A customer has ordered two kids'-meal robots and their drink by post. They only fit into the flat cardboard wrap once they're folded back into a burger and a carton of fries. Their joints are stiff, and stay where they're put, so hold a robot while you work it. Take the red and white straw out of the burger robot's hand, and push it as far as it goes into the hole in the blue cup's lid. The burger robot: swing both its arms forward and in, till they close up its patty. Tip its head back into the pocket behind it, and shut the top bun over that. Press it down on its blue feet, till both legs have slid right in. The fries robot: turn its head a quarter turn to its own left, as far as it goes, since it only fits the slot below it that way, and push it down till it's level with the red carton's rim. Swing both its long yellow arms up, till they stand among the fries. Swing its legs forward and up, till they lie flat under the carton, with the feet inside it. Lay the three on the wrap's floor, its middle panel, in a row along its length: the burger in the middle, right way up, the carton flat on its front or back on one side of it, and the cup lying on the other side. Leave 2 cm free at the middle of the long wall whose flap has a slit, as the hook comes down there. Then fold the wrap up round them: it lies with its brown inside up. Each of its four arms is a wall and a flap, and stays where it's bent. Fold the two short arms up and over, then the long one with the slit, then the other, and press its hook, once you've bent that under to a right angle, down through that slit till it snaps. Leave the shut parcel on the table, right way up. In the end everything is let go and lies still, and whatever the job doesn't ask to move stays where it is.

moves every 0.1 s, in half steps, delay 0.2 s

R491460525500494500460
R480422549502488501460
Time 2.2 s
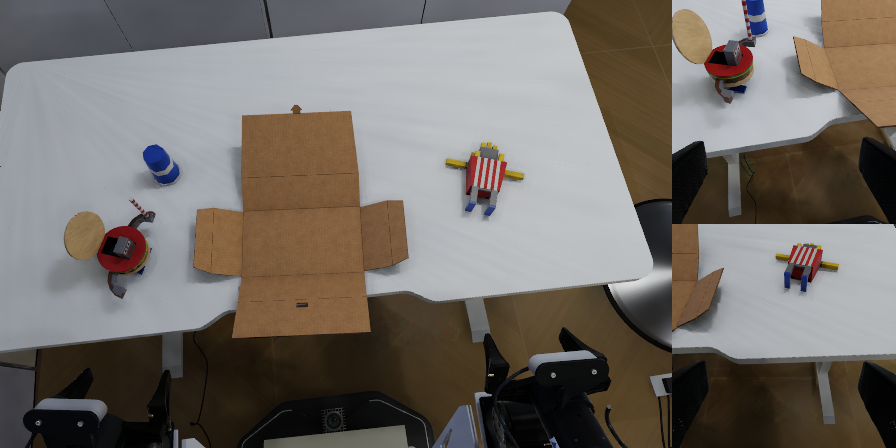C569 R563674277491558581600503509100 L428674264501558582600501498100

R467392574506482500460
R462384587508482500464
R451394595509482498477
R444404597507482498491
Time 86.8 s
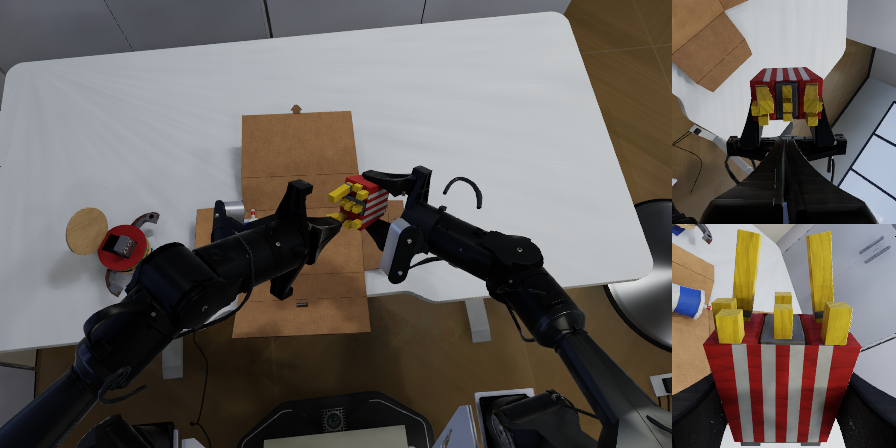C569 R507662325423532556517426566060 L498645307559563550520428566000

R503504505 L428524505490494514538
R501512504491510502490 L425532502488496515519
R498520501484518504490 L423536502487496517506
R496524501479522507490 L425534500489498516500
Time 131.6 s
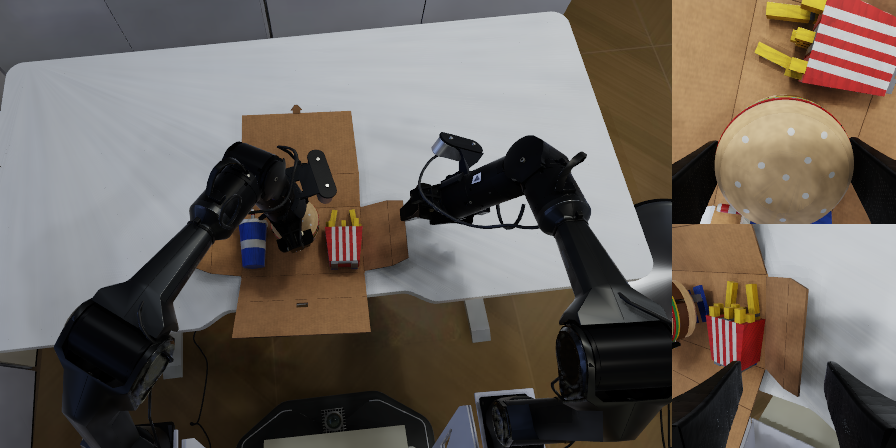C569 R530688327448585504585552508054 L482697327515599507531502405082

L498542499496498505490
L499532502
L499532502
L499538502
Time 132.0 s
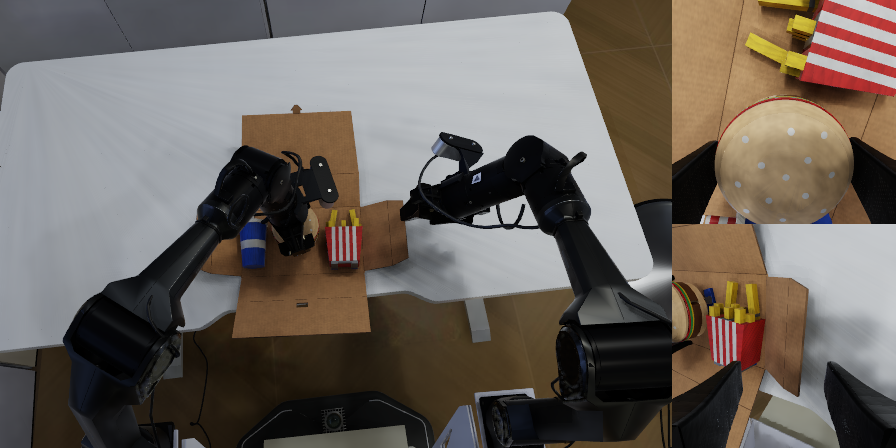C569 R530688327448585504585552508054 L482700327513599505531501405082

L499542504497498503490
L499538504
L499538502
L499538502499498504490
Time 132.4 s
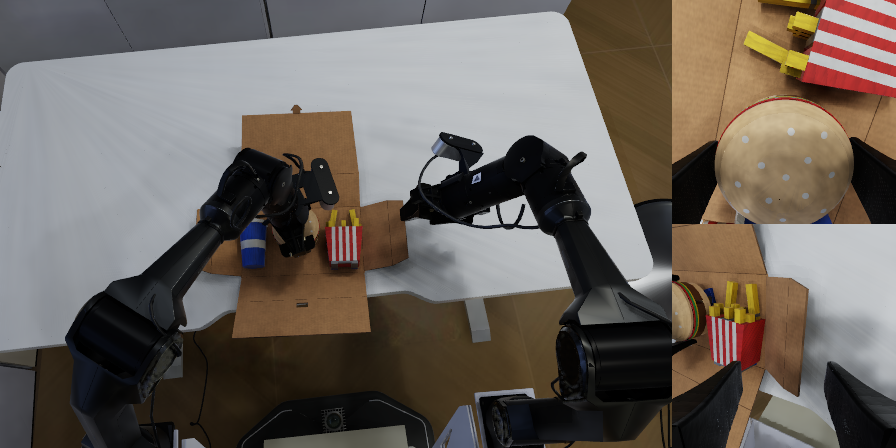C569 R530688327448585504585552508054 L482702327512599504531500405082

L499540502
L499542502498496506490
L498536501
L498530501
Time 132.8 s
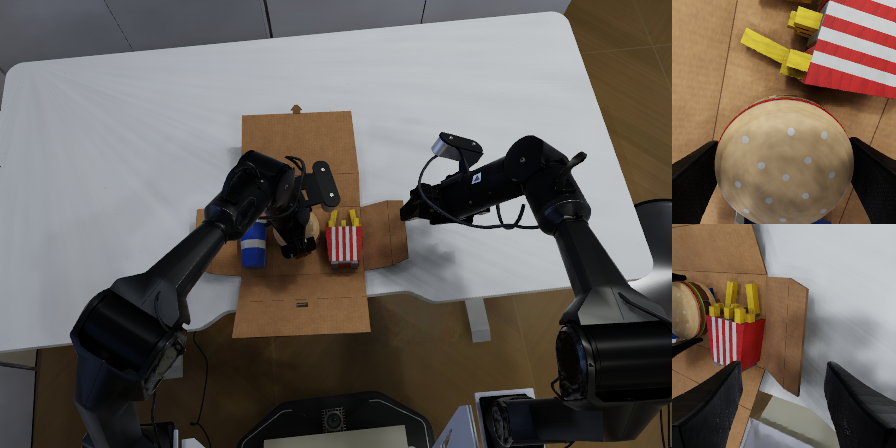C569 R530688327448585504585552508054 L482704327511599504531501405082

L498524501
L498524501
L498524501
L499524502
L499522502
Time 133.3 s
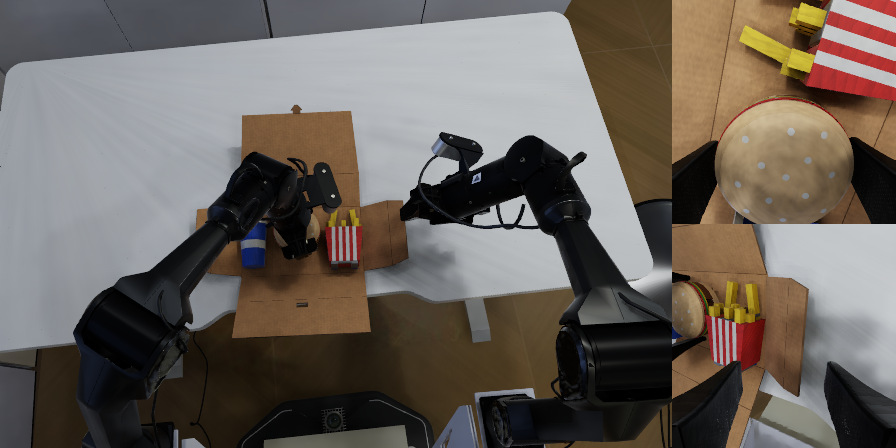C569 R530688327448585504585552508054 L482705327510599504531501405082

L499522502
L499522502
L499522502
L499522502
L499522502
L499522502
L499522502
L499522502
L499522502498500499514
L499522502498500499512
L499522502499500502509
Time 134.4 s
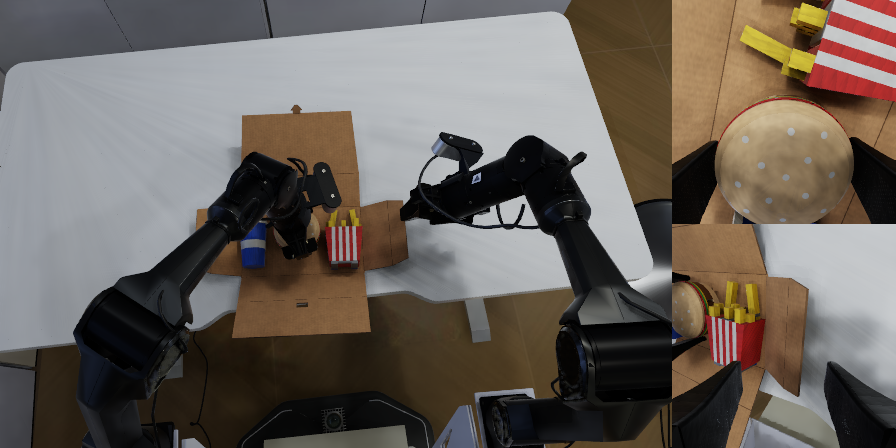C569 R530688327448585504585552508054 L482705327510599504532501405082

L497504497
L499488498
L501486498
R484526498490500497500 L501458498501500496500
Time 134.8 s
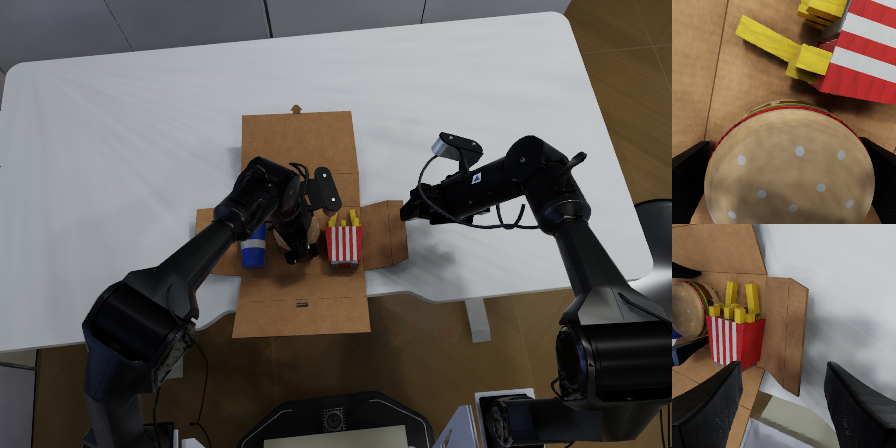C569 R530688327448585504585552508054 L481710327509600503532500405092

R470552496483500493500 L501432498502500492500
R474546497485500494500 L501438498502500492500
R477544500493502494500 L501430498505500491500
R479542502 L498424499509500488500
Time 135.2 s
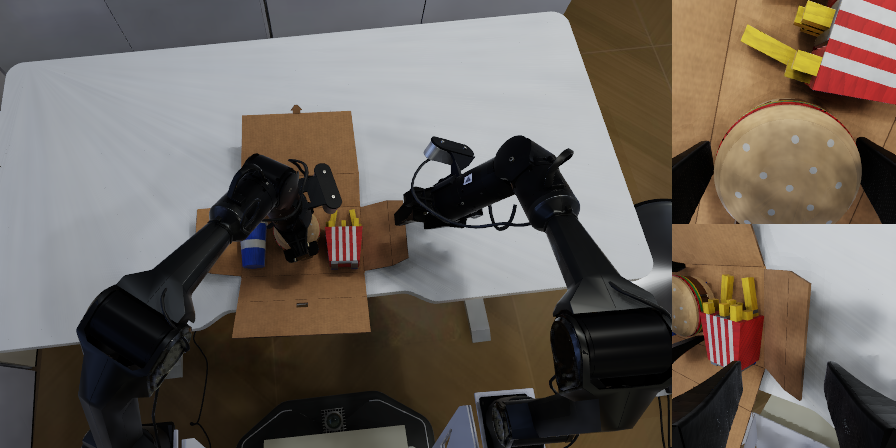C569 R527694326448586496585552505054 L482704327511599505532501405092

R476550504 L489422511515500483500
R473556499 L477426525520500479500
R480538499 L457454542517498476500
R490520499 L445480556513498475500
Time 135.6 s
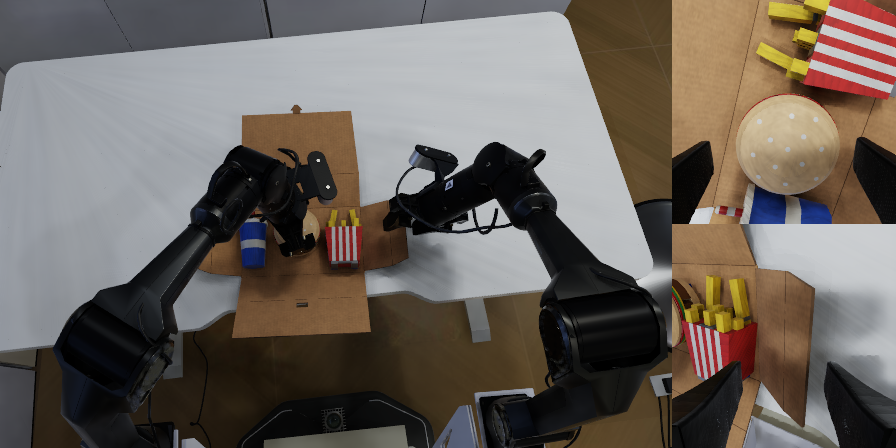C569 R523701326450587497587550505054 L481693328518598512533505406092

R496508501 L442494561511496474500
R498504499498500499460 L441496563511496474460
R499504498498500499460 L443498563511498476460
R499504498498500499460 L443502565511498476460
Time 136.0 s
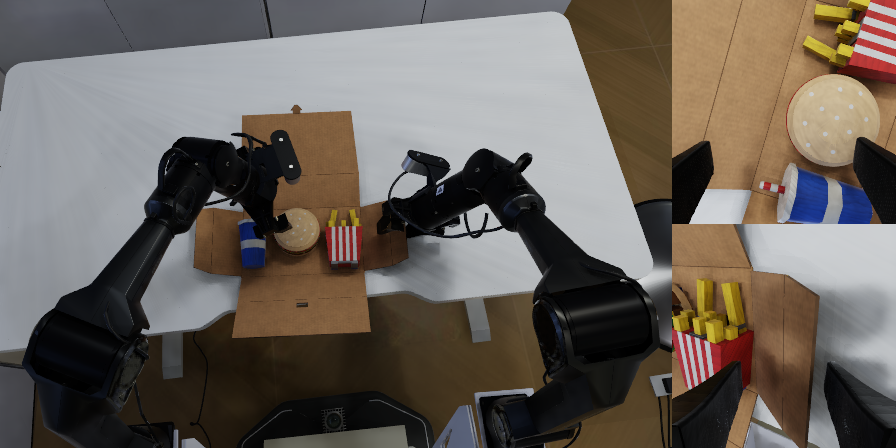C569 R522703326450587497587550505039 L471691337531593519536507407078

R498502499500500500480 L440506567511498476460
L440504569511498474460
L441498571513496475471
L441496571513496475489
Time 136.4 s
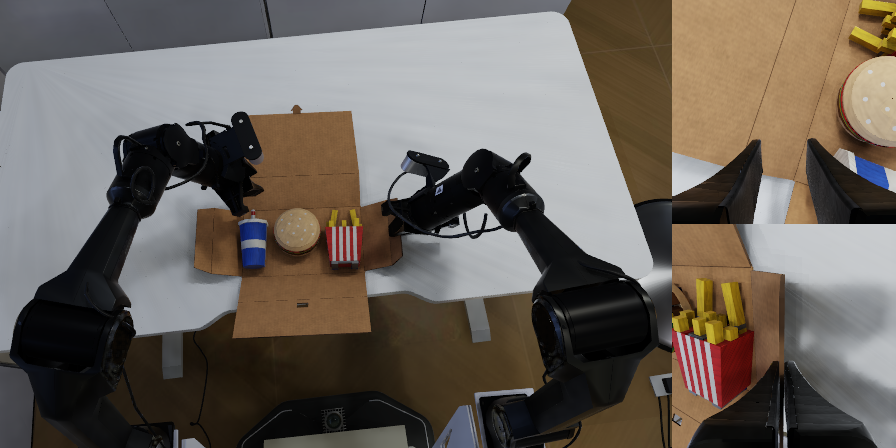C569 R522703326450587497587550504002 L461692347542588523538506408011

L441496571511498474500
L440496567511498476500
L441496563509498475500
L442496559509500474500
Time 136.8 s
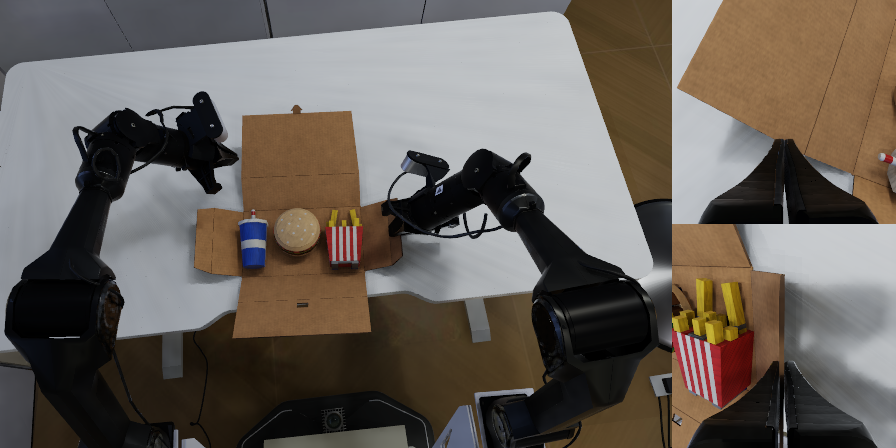C569 R522703326450587497587550504002 L450692359551580531543508410000

L442496559509500474500
R501502496500504500498 L463496538507502481500
R500502492500508500498 L483494518503502488500
R498502485500514500498 L499492504502504494500
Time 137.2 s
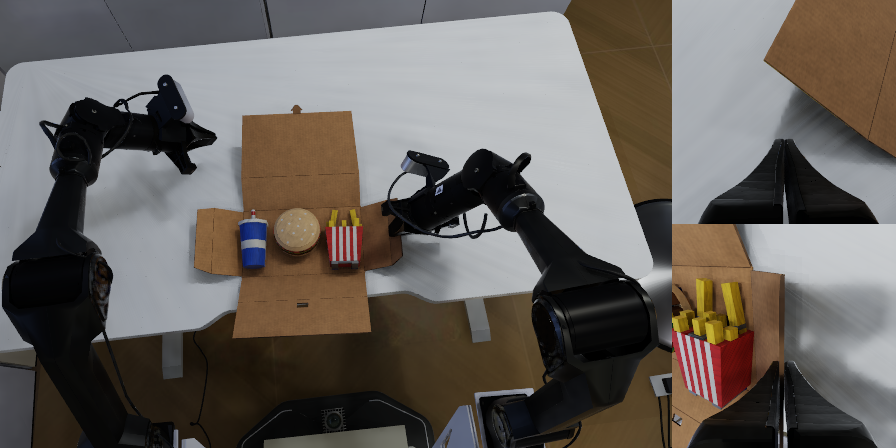C569 R522703326450587497587550504002 L440693368560572536546506411000

R495498482499520502498 L506492500501504496500
R493494481499524502498 L504494499
R493492481499526502498 L504494499
R492492483499528502498 L502496499
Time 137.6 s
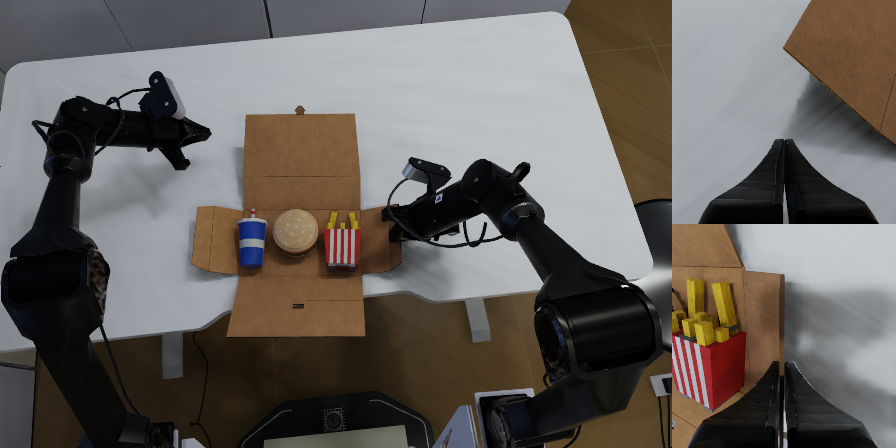C569 R522705324451587500587549500002 L440693369560571536546506411000

R492490485499530504498
R491490487499530504498
R491490487499532504498
R489490487499532504498
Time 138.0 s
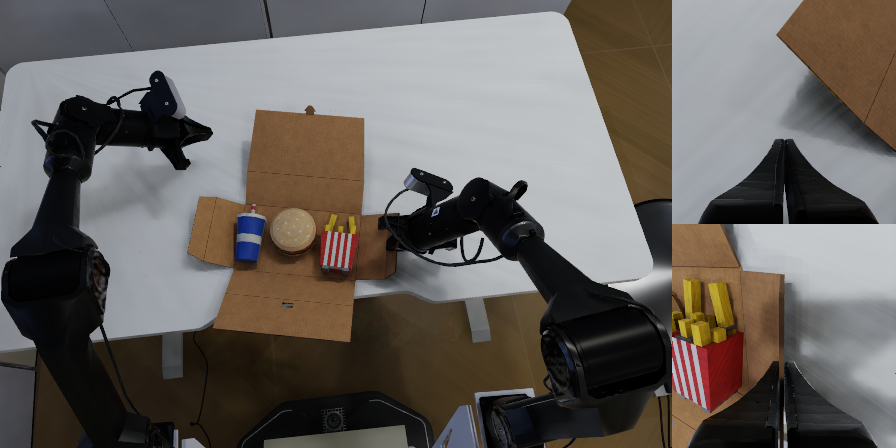C569 R521705320452587506587549489002 L441692369562570535544506411000

R489490487499532504498
R489490489499532504498
R489490489499532504498
R487490488501532504498
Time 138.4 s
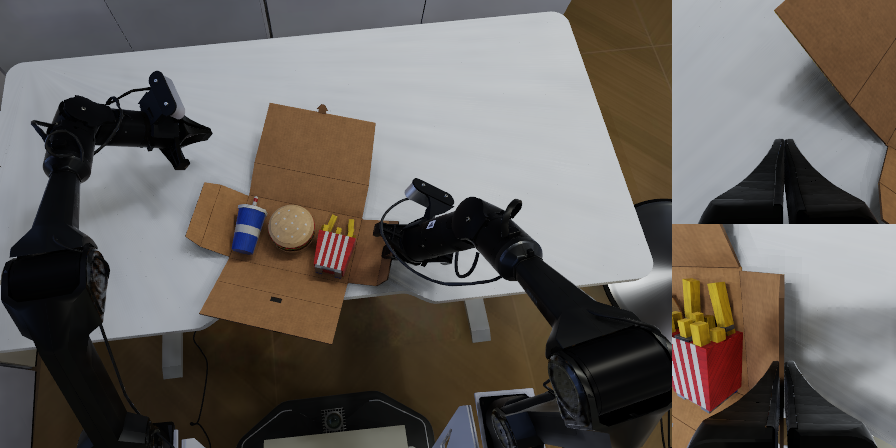C569 R519705316453588512585548478002 L441692369562570536545506411000

R487490488501532504498
R488490491499532504498
R488490492499532502498
R488490492499532502498
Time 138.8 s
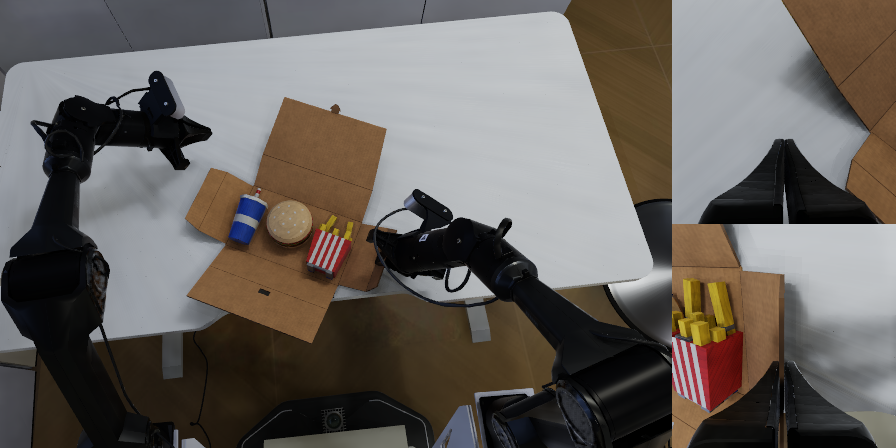C569 R516705313454587518581549467002 L441692369562570536545506411000

R486490492501532504498
R486490492501532504498
R487490494501530504498
R490490497501524504498
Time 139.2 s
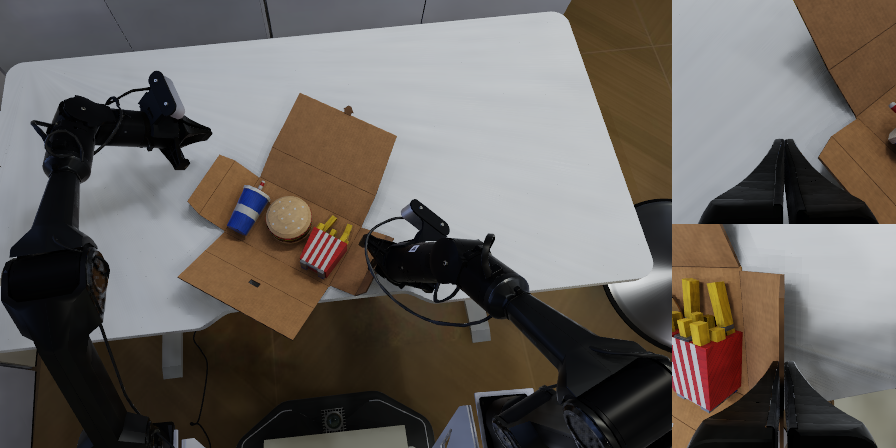C569 R513705310458587524576549457002 L441692369562570536545506411000

R492490500501522504498
R492490500501520502498
R490490499501522502498
R493488502501518504498
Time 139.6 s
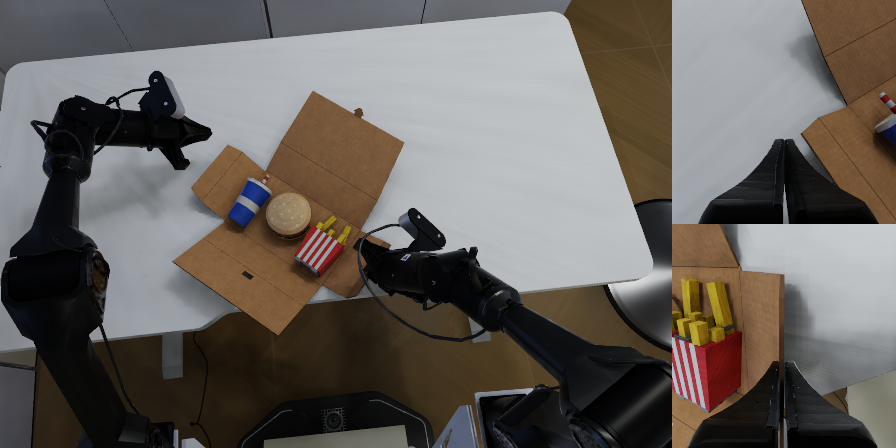C569 R511705309460588527572548451002 L441692369562570536545506411000

R495488505503516505498
R493488504503516505498
R495488505503516505498
R498488508503512505498
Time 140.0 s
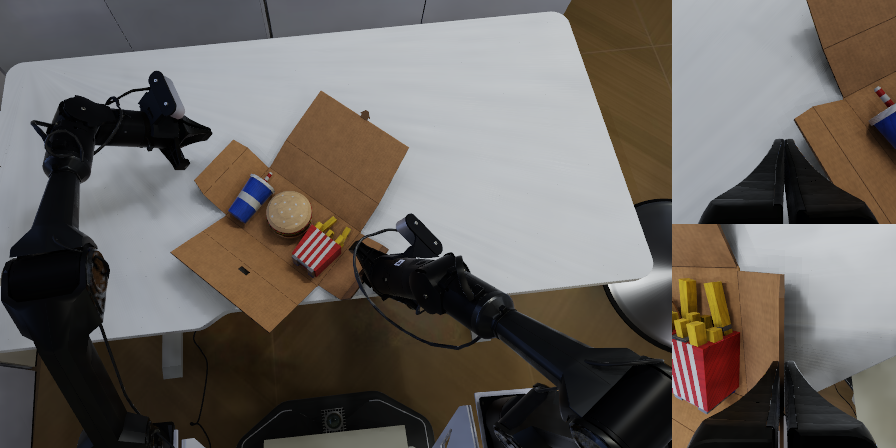C569 R510706308463588529569547446002 L441692369562570536545506411000

R499488510503508505498
R499488510503506505498
R500488508503506505498
R500488508503506505498
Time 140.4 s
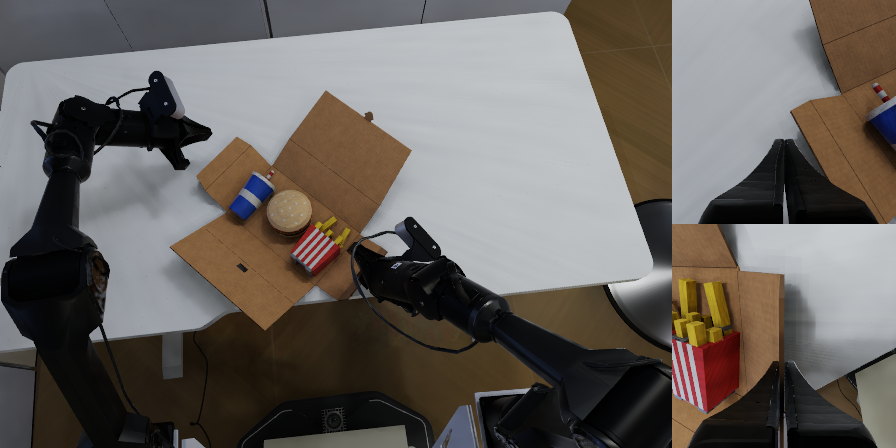C569 R509706307463588530568548444002 L441692369562570536545506411000

R500488508503506505498
R500488508503504503498
R500490508
R498492508
R498494506
R498496506
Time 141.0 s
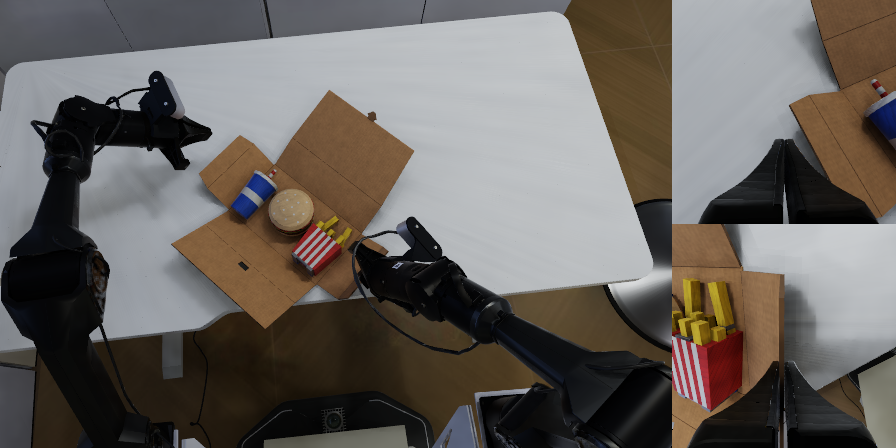C569 R509705307463588531567548443002 L441692369562570536545506411000

R498496506
R499496504
R499496504
R497496503
R497498503
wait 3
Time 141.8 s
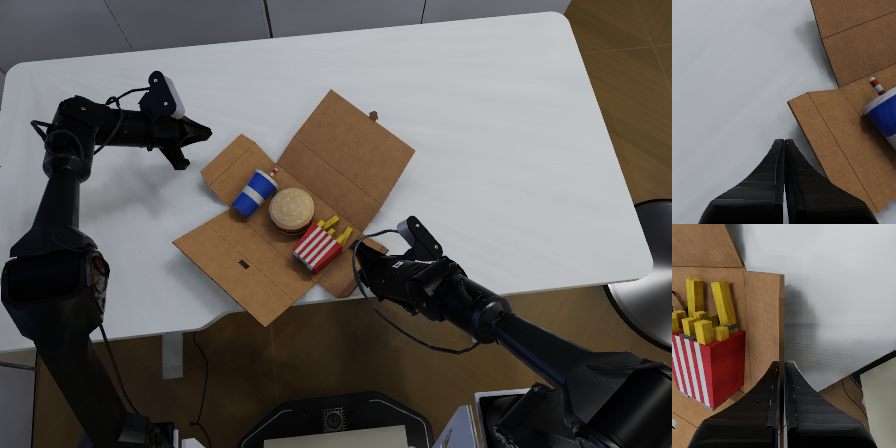C569 R509704308463587532566549443002 L441692369562570536545506411000

R500500500500500500530 L498530499498500499500
R500500500500500500530 L497560497494500500500
R501502496498498499520 L497558497494500500500
R503508490497496497500 L495570496492498500500
R505510489497496495500 L494576498494498500500
R505508489 L496560499
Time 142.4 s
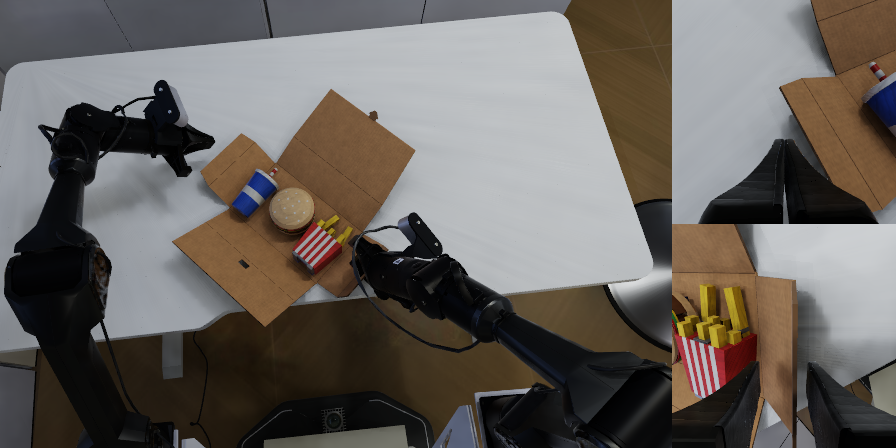C569 R508703310462586534564551443030 L441700367563571532543502410000

R503508488 L498540499
R505508491 L499516502
R504506493 L499506502
R504506495 L500506500
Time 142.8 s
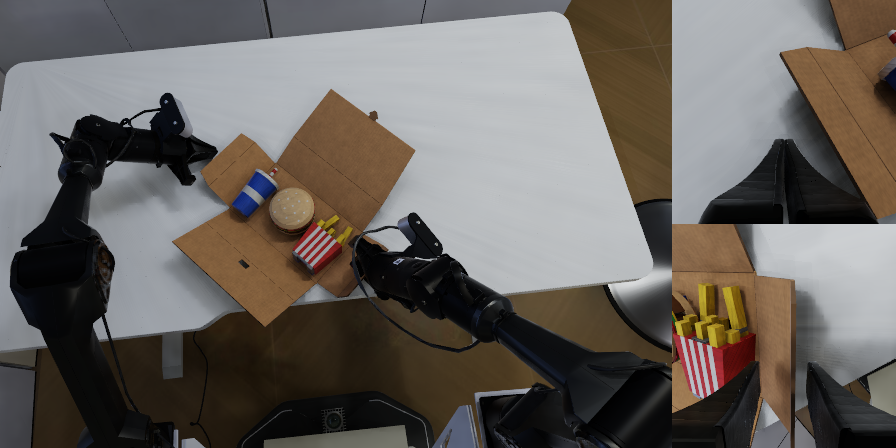C569 R509703309462586533564551442030 L440707367563571531544501410000

R498492499 L513506491
R491478504 L524506480
R483466510 L532492474
R477458515 L536472475
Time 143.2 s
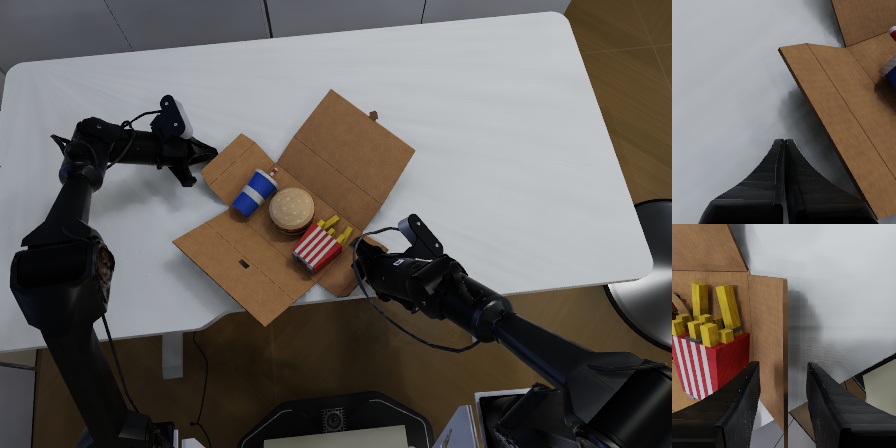C569 R509703308464588532566548442030 L440709366562572531545500411000

R474458518 L535460477
R472462519 L534456476
R466466524 L538458475
R465472528 L539460471
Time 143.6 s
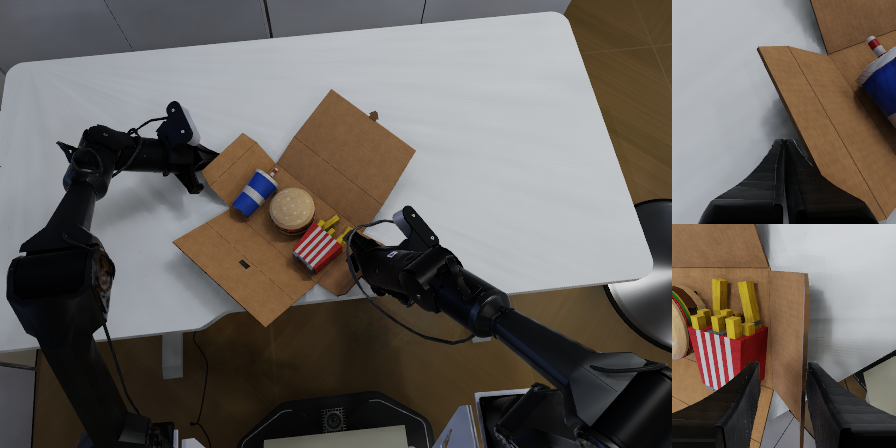C569 R506698310464588532565548442030 L444705363561572533545502411000

R465478530 L541464470
R462482531 L542468468
R462486533 L542470468
R462490533 L542472466
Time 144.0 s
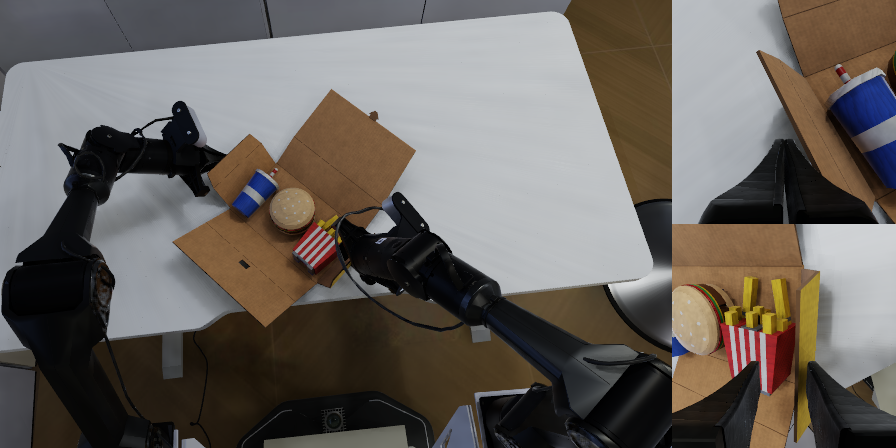C569 R502694314463587532565549442030 L448700359562572533545502411000

R462492531 L542474466
R462490531 L542474466
R470496527 L540474474
R475502522501500502500 L539474480499500498500
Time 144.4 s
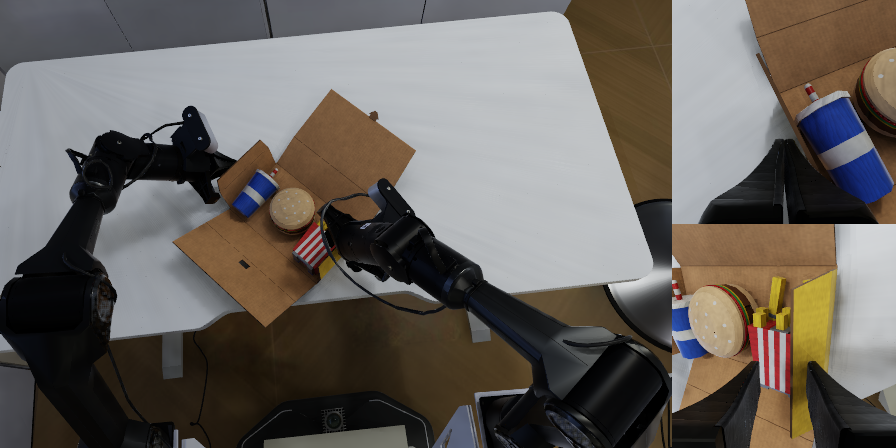C569 R496692319463587532565548442030 L455697354561572532544502410000

R479508517 L538476483
R481512516 L536480481
R481516516 L540486476
R481518516 L543490470
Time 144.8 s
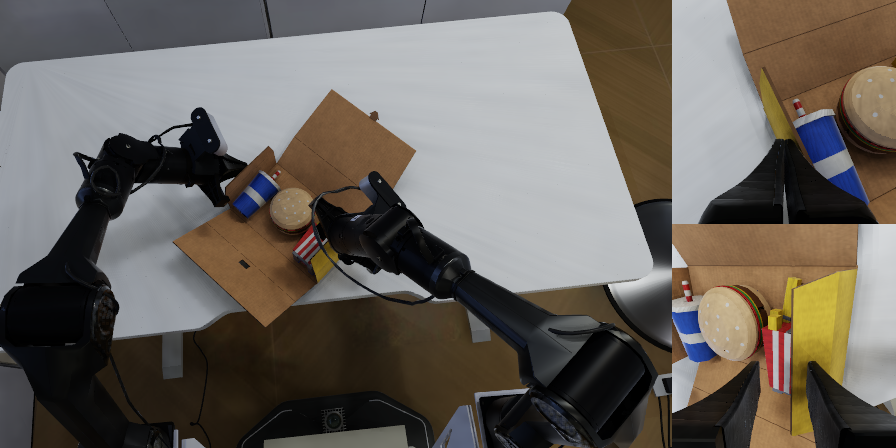C569 R494693321463587532565548442030 L458694352561572533546502411000

R484516514 L538492475
R487512511 L531494477497504497500
R489514509 L527504478495504496500
R490520508 L524516480495504496500
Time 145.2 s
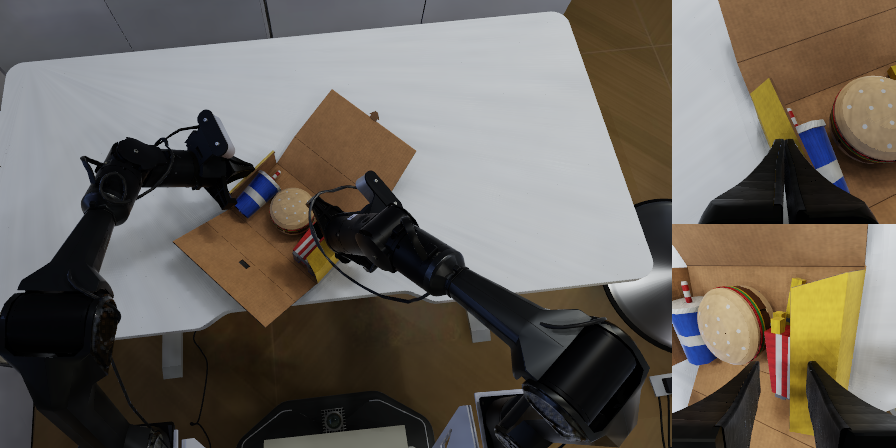C569 R493694321463587532565549442030 L461693351560572535546504411000

R489524509 L522524481495504496500
R489528509 L519532484496506499500
R490526508 L516528486496506501500
R492522506 L514524485496506501500
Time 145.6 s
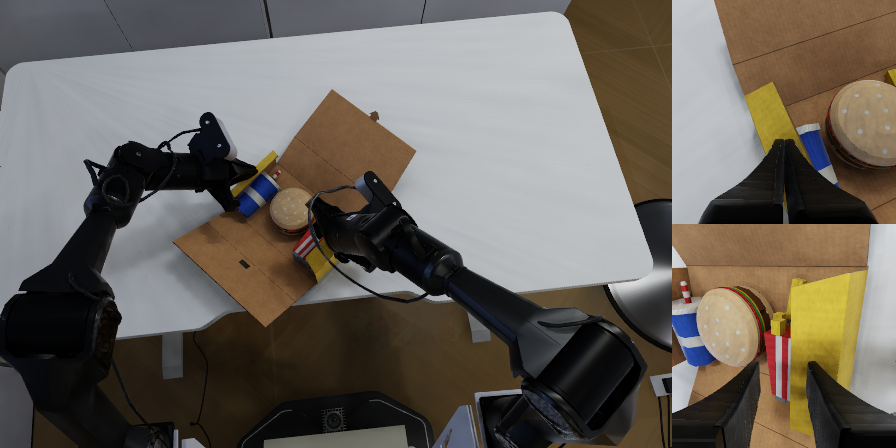C569 R493695322463587532565549442030 L462694350561571535547503412000

R495520503 L514522485494504500500
R496518501 L514522485494504500500
R496518501 L512522485494504500500
R496518499 L512522485494504500500
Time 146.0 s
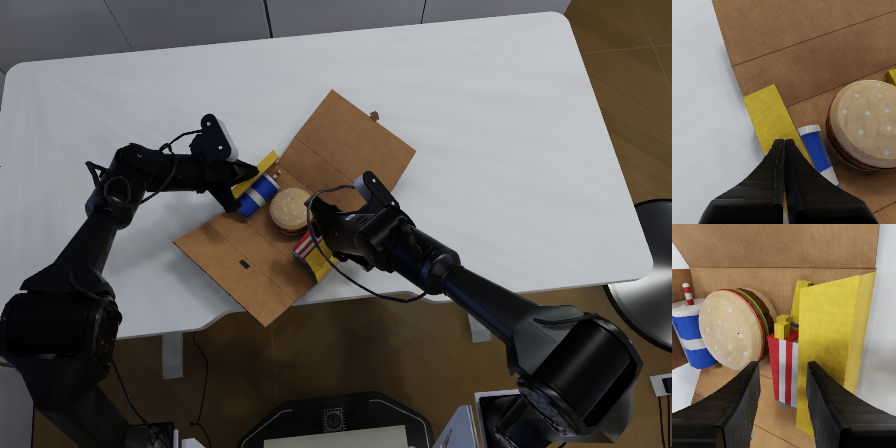C569 R492695323462586533565550443030 L462695351562570536547504412000

R498494499 L512498487494504500500
R501466498 L509470488494504500500
R501444496 L505446489496504501500
R501424498 L502424494
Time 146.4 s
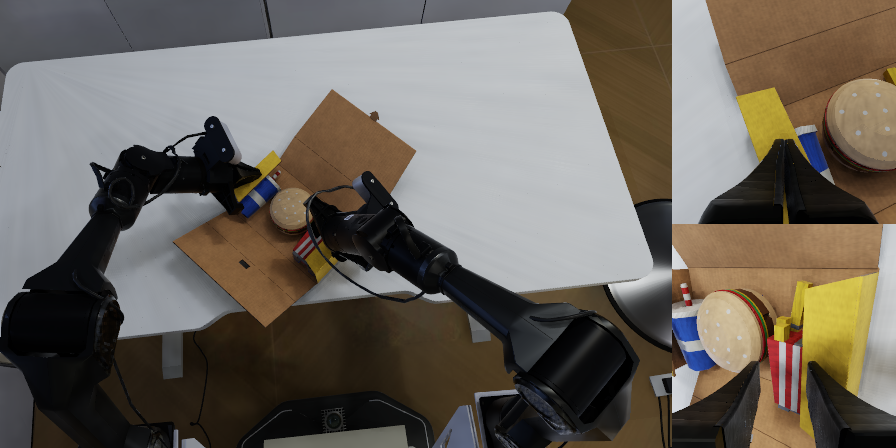C569 R492696323463587533565549442030 L464696349562572533546502411000

R498432501 L495430505
R499450502505500505500 L494442509506498500500
R499468502 L492460508506498500500
R499472502 L492464508506498500500
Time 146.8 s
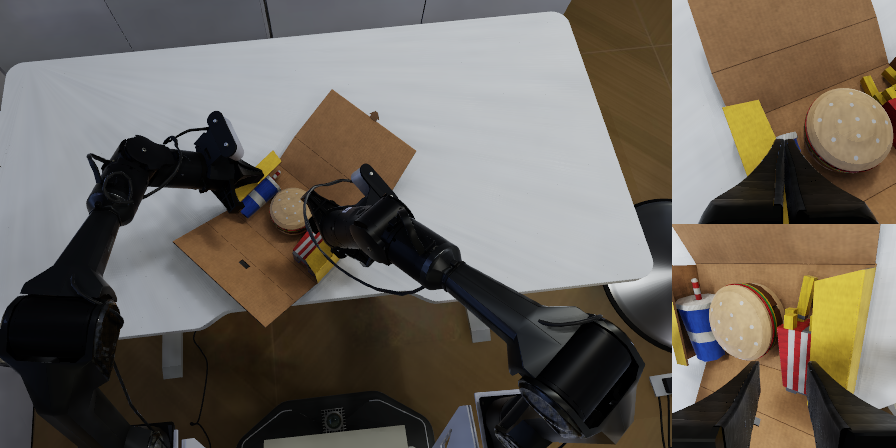C569 R492691322464588531566548442030 L465691347562573529544498410000

R499474502 L491466510509498498500
R501474502 L491466510509496498500
R499478502 L494470509508498500500
R499484502 L494478507
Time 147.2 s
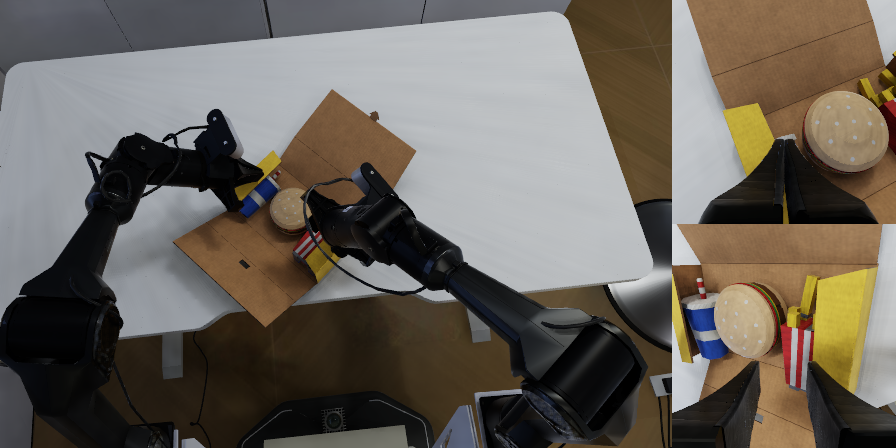C569 R492689322463587531566549442030 L465690347562573529543499410000

R499492502 L495490505
R500496500 L495498503
hold
hold
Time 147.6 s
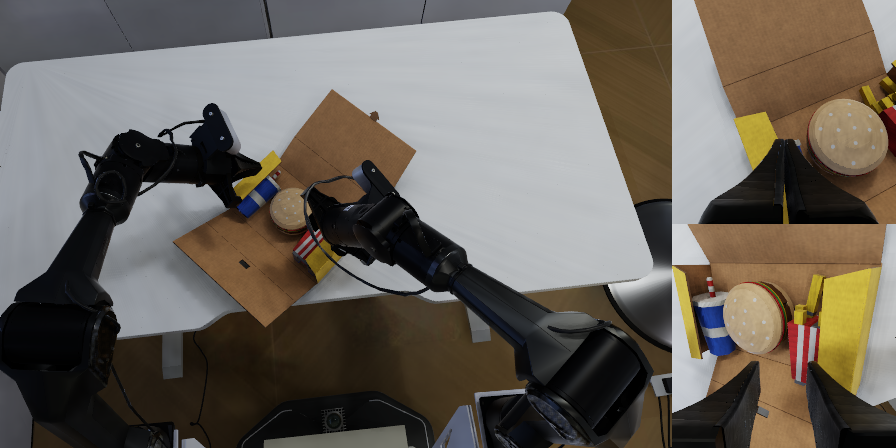C569 R491687322462587532565550443030 L465686348562572532544502410000

hold
hold
R512490526503498505469 L486494475498494501500
R526482551508494510469 L470484450495490503500
R535474568510490515483 L459480431495486505500
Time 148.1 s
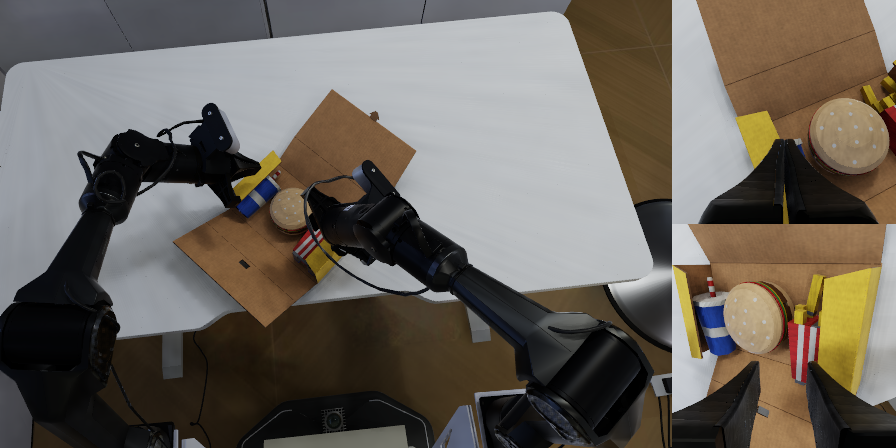C569 R492687323462586533566550444016 L464686348562572532544501410000

R525478552509492513500 L468488450497488503500
R522478556512492516500 L472494445495488503500
R528478566514492518500 L467496437495486505500
R533478577516490519500 L460494425494484507500
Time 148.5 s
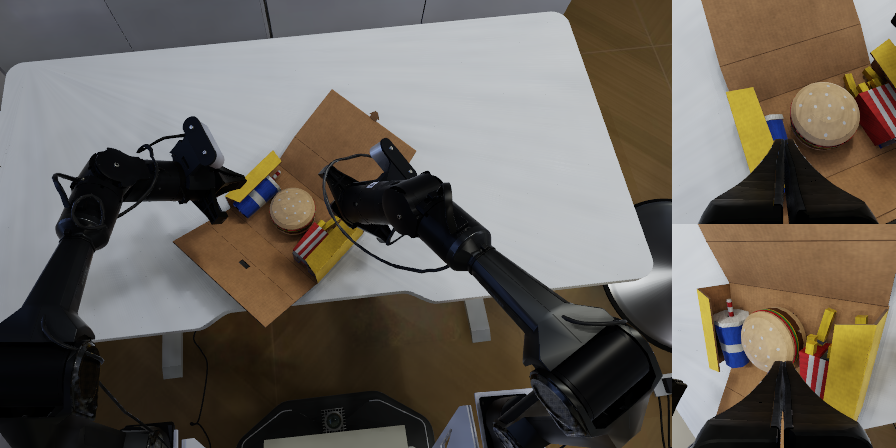C569 R497684331454583533565556449000 L459682338559573534550501413000

R523486560511494513500 L471496448496488505500
R525496561509494513500 L473502447497488503500
R530500564508492515500 L472508436495486503500
R536500574510490517500 L465508422495484505500
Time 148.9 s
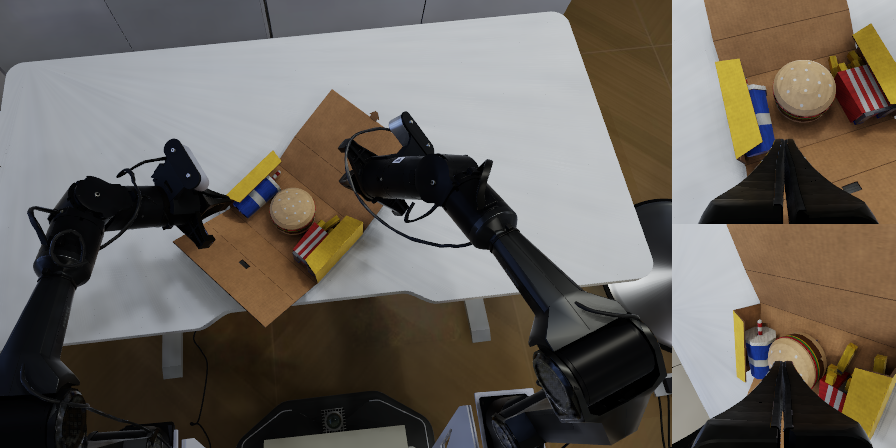C569 R502679342445575537561566456000 L454680328554575537556501417000

R526502555507492512500 L474508443495488505500
R525504554505492512500 L477514442495488505500
R529508560506490514500 L477520434495486505500
R537508570508488517500 L474524420495484505500
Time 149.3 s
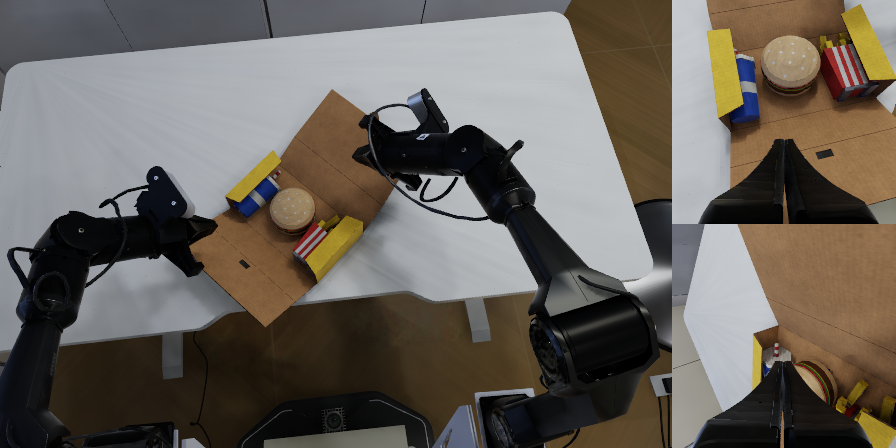C569 R506678351438569538557573462000 L450680318550577539561500421000

R528508551505492514500 L480518443495488503500
R528510551506492514500 L482524443495486503500
R530512558506490516500 L481530435495486505500
R537514570509488519500 L478538421495482505500
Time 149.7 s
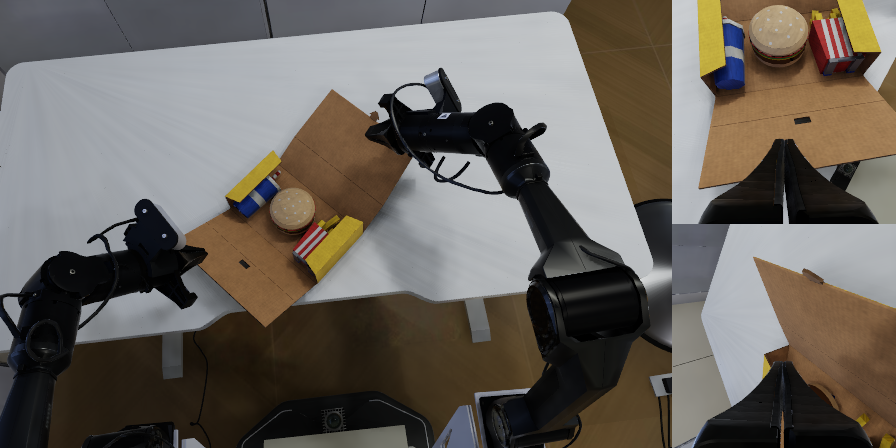C569 R512678362431561538553579469000 L446682307546579541567500426000

R527514553505492514500 L484530444495488503500
R528516551506492514500 L490540460495490503500
R530516558506490516500 L494552467495490503500
R537520568509488519500 L495562465497488503500
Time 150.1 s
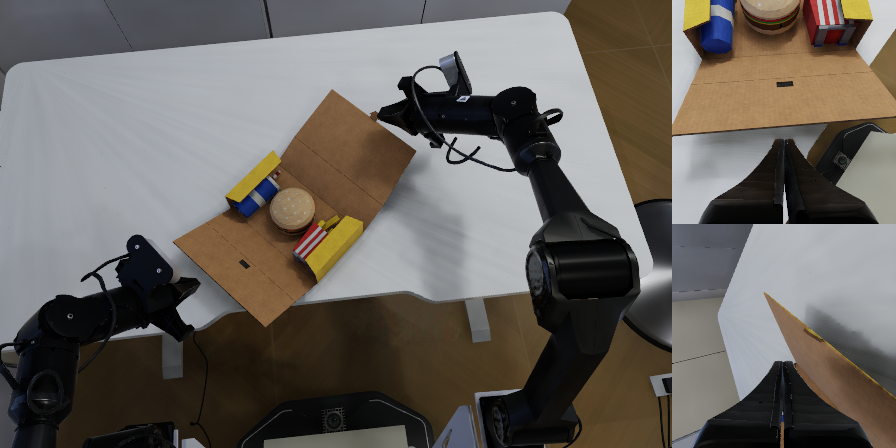C569 R517679371425554538548584475000 L444685297542581542572500430000

R534536559507492519500 L502574486499492504500
R524548542504492516500 L509582505
R512554530503492513500 L514582518
R499566510502494509500 L508558515
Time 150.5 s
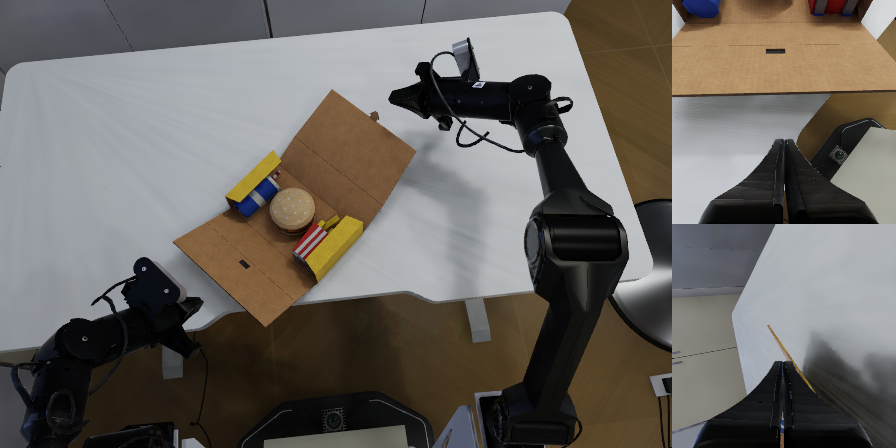C569 R522684382418544536541590483000 L444696292538582543575500434000

R491578495 L502534509
R485584486 L499518502
R491564489 L511514511
R495540496 L523514523
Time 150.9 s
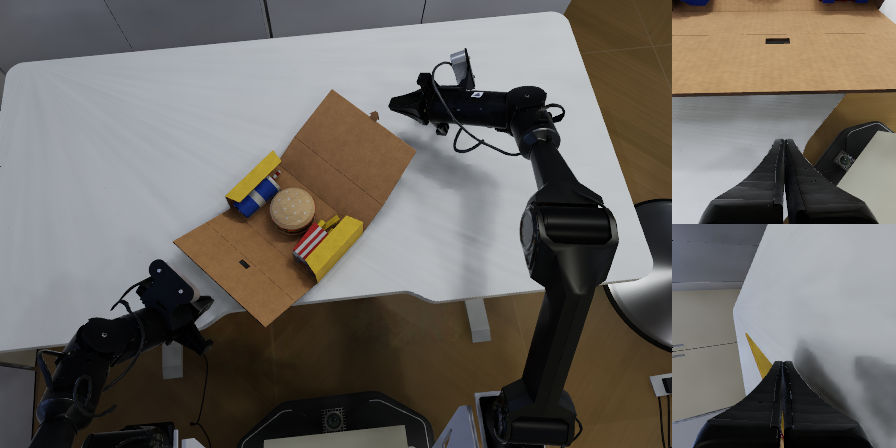C569 R522692383415541534539591486000 L445702295538581544575500434000

R487522488 L530510535
R476516475 L532506544
R468514464 L532482544
R463506461 L532460544
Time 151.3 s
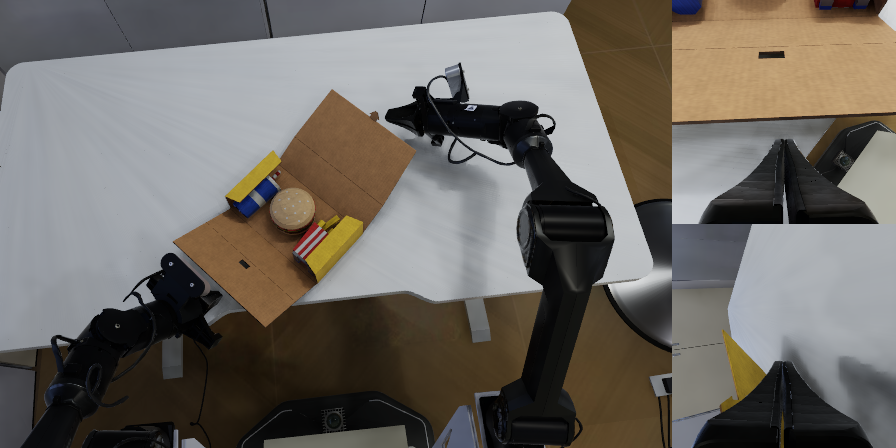C569 R520698380415541534538591485000 L450703299539582542574500433000

R466484464 L532448544
R470464465 L535448541
R470452465 L538450542
R465448459 L542454543498500499500
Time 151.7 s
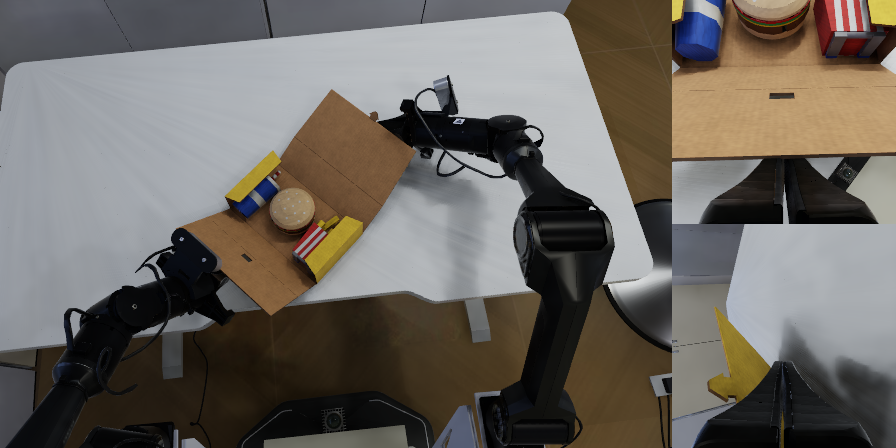C569 R516696374416541535539591485000 L455694306538581545575501434000

R463452455495500503500 L545460548
R464454451493500502500 L548464551
R462458448493502502500 L549472555
R462462448495502503500 L551476557
